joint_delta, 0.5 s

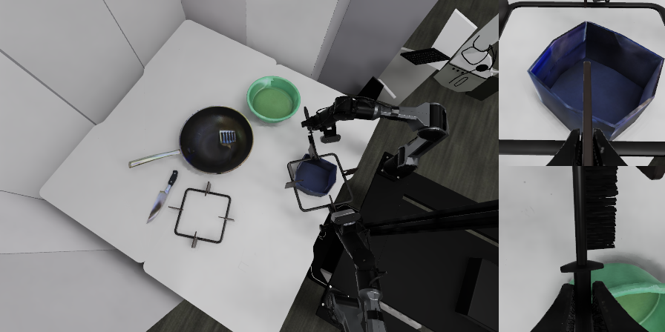R joints 14 99 -86 -9 63 -114, 392 -215 196, 29 -4 -96, 70 69 18, 11. L joints -70 63 -32 64 21 -74, 183 43 203, 54 -59 -60, -73 -68 1, 4. Camera 375 299 1095, 16 -26 -95, -86 -51 0

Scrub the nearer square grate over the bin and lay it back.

R524486515496492534489 L501497499490487523496
